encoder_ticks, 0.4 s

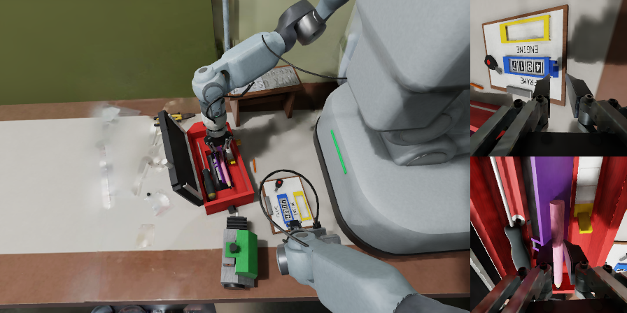R joints -44 70 -8 79 135 16 77, 394 -75 93, -6 26 -96, -98 -21 0, 14. L joints 17 -32 82 -91 61 -23 6, 184 177 53, -15 -48 -87, -8 88 -47, 19. Camera 379 439 911, -3 -54 -84, -100 8 -1
1551,2843,1956,2946,3589,2225,2920,14,2241,1684,2986,1007,2741,1784,2121,19

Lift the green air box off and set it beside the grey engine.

1609,2876,1914,2808,3619,2186,2852,0,2154,1791,2924,937,2421,1733,2290,27
